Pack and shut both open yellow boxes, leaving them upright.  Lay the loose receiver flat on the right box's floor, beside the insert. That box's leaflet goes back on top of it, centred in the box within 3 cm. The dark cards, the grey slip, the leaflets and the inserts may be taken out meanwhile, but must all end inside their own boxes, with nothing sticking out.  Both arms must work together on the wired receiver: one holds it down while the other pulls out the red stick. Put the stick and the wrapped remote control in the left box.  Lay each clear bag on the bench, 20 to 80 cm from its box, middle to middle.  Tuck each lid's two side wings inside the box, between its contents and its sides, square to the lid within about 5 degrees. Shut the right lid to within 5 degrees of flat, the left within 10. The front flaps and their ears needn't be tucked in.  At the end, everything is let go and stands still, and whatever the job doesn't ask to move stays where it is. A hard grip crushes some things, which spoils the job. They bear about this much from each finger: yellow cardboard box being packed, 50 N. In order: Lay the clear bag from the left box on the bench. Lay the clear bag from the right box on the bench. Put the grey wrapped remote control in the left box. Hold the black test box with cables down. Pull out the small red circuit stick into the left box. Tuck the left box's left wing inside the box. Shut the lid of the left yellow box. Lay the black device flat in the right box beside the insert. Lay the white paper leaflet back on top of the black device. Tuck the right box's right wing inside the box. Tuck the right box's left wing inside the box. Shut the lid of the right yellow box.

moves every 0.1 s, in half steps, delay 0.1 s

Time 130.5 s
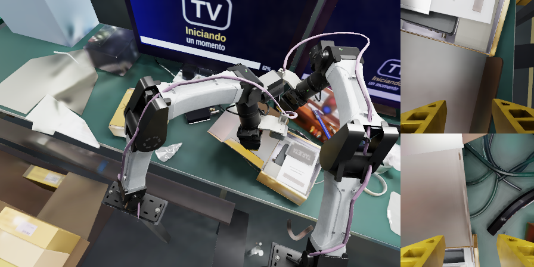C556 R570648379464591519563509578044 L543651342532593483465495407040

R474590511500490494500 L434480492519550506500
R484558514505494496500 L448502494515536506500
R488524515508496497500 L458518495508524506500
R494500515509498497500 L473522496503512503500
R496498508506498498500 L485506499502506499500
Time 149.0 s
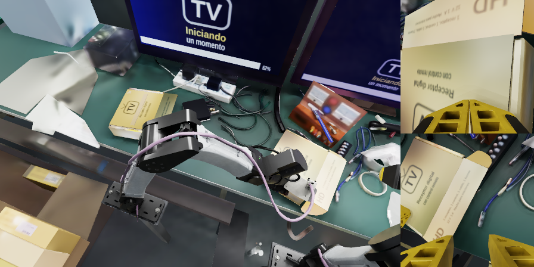C556 R623638310480582554595530490030 L577671321571568518462560429000

L464434493501500504530
L436424492501500504520
L413428487
L417426490
L422418494504498492500
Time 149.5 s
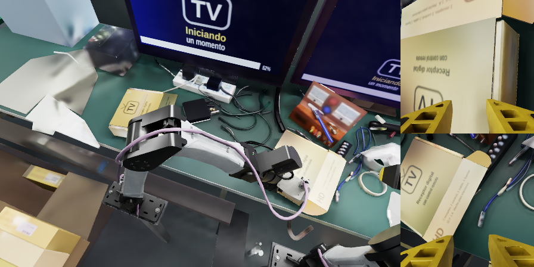C556 R623638310480582554595530490030 L568667320567572517458556429029

L425418495504498488500
L427424497504498488500
L425424495504498488500
L425424495504498488500
L425430497504498488500
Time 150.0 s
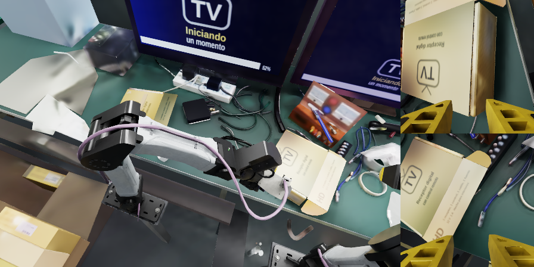C556 R623638310480582554595530490030 L552659318567572516457556429029

L423432496505498490500
L423436498505496490500
L425442497505496490500
L444452502506496492500
L453456505506496492500
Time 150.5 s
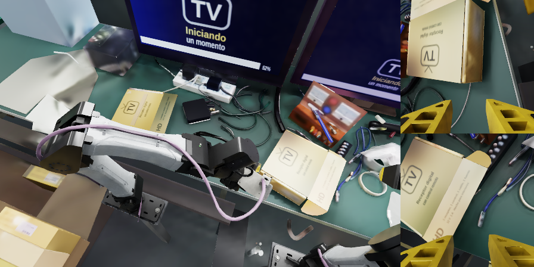C556 R623638310480582554595530490030 L538651316568571515457556429029

L458462506506496492500
L458462506506496492500
L461460504505496490500
L470460506505496490500
L472464505505496490500
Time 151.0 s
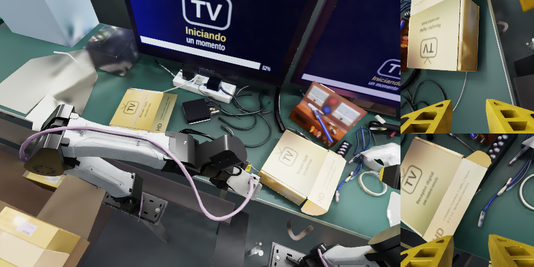C556 R623638310480582554595530490030 L532649315568572515457555429029

L475466506508496491500
L475466506507496489500
L475464508507496489500
L478466509507494489500
L484468509507494489500
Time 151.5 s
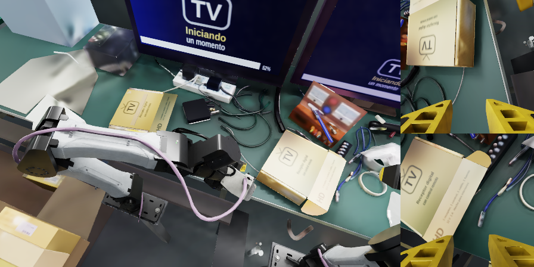C556 R623638310480582554595530490030 L528647314568572514456555429029

L489470510507494489500
L491472511507494489500
L492470513507494489500
L494470513507494489500
L494470513508494487500
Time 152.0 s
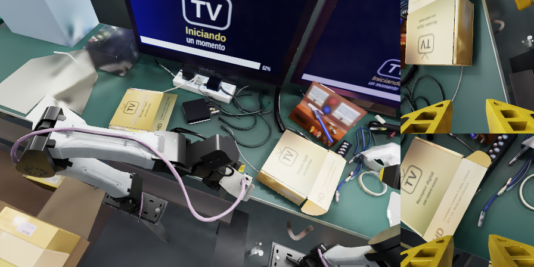C556 R623638310480582554595530490030 L527647314567573514456555429029

L496472512507496489500
L499482509506496492500
L504490505
L505496503
L504496501
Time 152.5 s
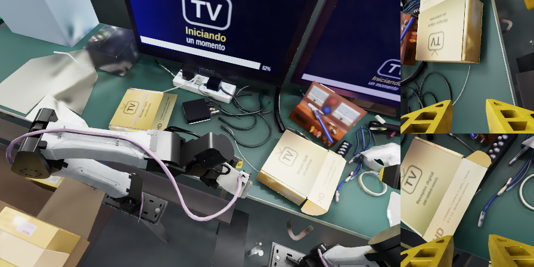C556 R623638310480582554595530490030 L526644315570569518460559429029

L504496499
L504498499
hold
hold
hold
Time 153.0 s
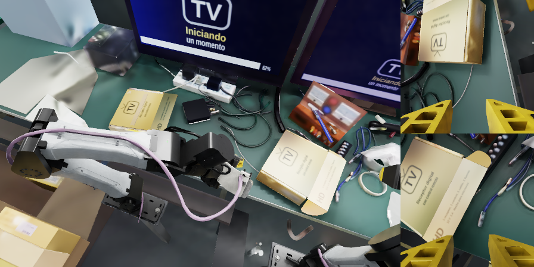C556 R623638310480582554595530490030 L526643316571568519461560430029

hold
hold
hold
hold
hold
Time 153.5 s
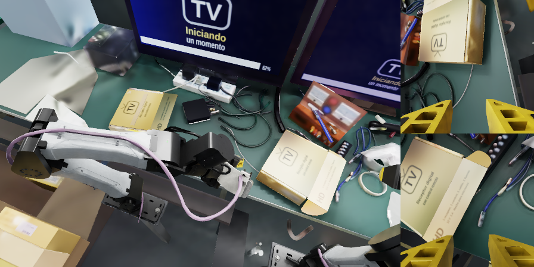C556 R623638310480582554595530490030 L526643316571568519461560430029

hold
hold
hold
hold
hold
